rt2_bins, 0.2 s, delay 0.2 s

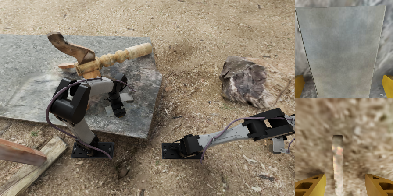R 88 -712 -39, 3 4 -100, 4 100 4, 44. L 247 127 12, -1 2 -100, -91 -41 0, 92. Camera -157 -47 838, 49 0 -87, 1 -100 0

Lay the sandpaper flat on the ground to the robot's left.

0 128 128 128 127 128 128 180 128 128 128 128 127 128 48
